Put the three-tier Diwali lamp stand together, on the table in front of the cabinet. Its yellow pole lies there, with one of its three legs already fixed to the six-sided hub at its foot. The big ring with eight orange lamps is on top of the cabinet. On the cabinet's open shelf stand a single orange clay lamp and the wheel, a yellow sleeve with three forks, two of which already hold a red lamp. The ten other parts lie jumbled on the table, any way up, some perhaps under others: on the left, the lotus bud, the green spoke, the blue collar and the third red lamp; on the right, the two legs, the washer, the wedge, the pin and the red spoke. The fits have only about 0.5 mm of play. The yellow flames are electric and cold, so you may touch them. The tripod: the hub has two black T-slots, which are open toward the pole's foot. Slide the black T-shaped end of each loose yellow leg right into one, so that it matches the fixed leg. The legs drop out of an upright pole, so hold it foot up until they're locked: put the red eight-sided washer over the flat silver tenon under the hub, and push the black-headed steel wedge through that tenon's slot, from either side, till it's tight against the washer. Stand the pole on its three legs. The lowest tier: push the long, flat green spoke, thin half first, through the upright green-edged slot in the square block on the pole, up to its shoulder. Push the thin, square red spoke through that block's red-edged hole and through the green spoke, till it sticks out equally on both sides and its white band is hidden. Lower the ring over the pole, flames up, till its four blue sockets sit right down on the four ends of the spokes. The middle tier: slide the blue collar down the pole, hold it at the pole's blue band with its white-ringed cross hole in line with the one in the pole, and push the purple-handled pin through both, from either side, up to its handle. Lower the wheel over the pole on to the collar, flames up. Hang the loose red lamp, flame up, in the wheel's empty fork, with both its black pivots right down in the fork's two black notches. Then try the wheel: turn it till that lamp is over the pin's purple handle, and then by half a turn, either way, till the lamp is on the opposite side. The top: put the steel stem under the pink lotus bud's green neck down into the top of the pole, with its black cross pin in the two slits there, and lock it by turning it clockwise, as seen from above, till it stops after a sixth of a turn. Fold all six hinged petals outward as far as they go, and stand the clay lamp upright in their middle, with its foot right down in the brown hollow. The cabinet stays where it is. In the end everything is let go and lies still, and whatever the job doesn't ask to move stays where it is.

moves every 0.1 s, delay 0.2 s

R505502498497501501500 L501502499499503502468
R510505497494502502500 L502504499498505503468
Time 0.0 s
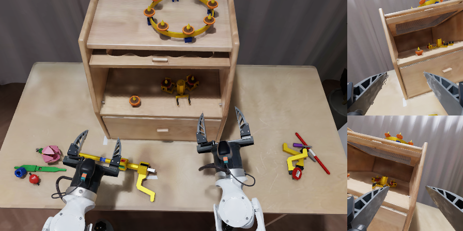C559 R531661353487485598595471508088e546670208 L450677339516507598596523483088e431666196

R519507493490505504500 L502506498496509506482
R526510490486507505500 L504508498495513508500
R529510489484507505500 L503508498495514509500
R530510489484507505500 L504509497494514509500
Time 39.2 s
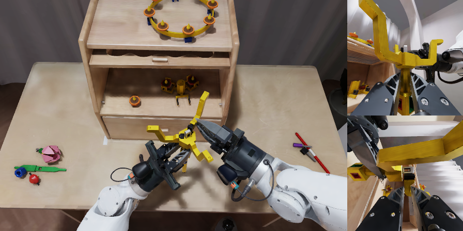C559 R513646334423500563500400501014e606593251 L512659326574450544551499414018e436673225

R500504500
R500506500
R500507499
R500508499
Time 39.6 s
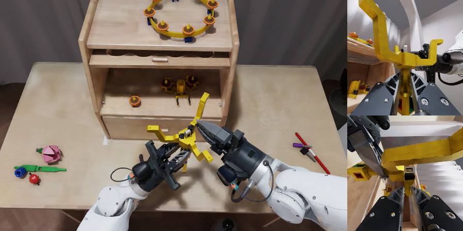C559 R513647334423500563500400501014e606593252 L512659326574450544551499414018e436673225

R500509500
R500506500
R500506500
R500507500
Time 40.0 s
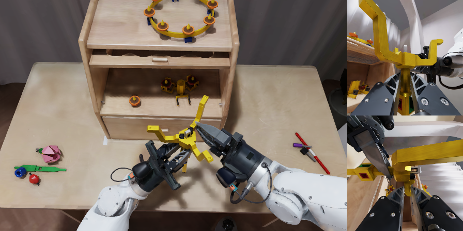C559 R513650334423500563500400501014e605594255 L512659326574450544551499414018e436673225

R500506500
R500505500
R500505500
R500504500
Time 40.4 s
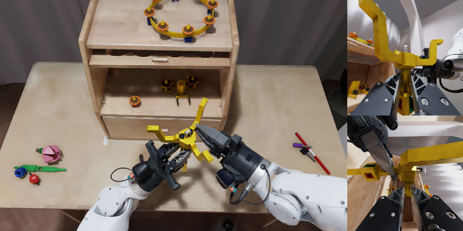C559 R513652334423500563500400501014e604594257 L512659326574450544551499414018e436673225

hold
hold
hold
R500501499500500501514
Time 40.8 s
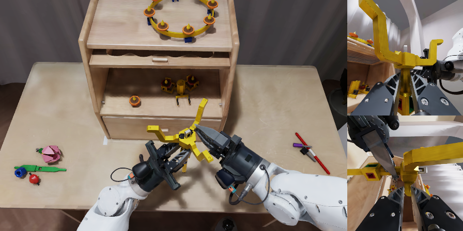C559 R513652334423500563501400500014e604594257 L512659326574450544551499414018e436673225

R500501499500500501508
R500501500499500500505
hold
hold
hold
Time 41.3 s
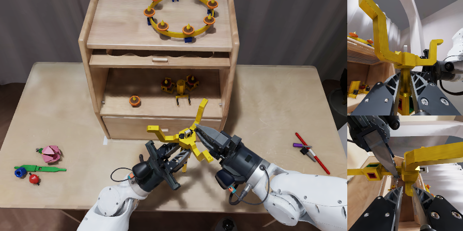C559 R513653334423500563501400501022e604595258 L512659326574450544551499414018e436673225

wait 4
R504500496
R508500493
R515500489
R521500485
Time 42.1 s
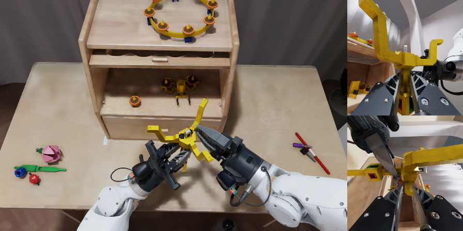C559 R514653333423500563501400501022e605595255 L512659326574450544551499414018e436673225

R526506487497501496540
R523509491494502494540
R516502497497502497527e501488488
R519507499493502493508e492458518 L500500501502501501490
